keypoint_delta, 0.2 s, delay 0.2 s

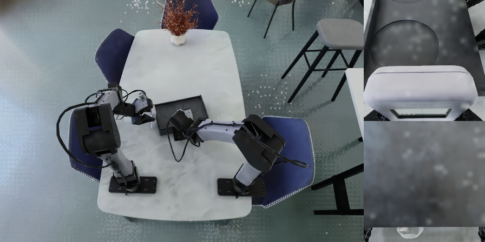R 12 839 437, -9 85 52, 97 -4 23, 91. L -149 775 481, 76 63 16, 21 -1 -98, 50. Camera 871, -1 87 50, 100 1 0

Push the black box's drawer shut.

R495495504489494501498501504 L501506500499500514502498492
